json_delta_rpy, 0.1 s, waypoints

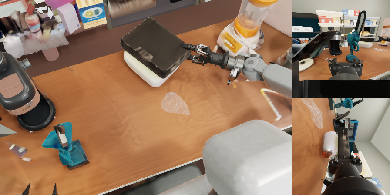R 598 -228 134, 64 77 -1, 1 0 100, 60. L 293 448 123, 88 -37 -29, -39 -92 -1, 89. Camera 14 179 1172, 39 -16 -91, -39 -92 0

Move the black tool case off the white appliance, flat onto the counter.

{"right": {"position": {"x": 0.0, "y": 0.0, "z": 15.0}, "rotation": {"roll": 0.4, "pitch": 0.1, "yaw": -0.5}, "grip": 0.22}}
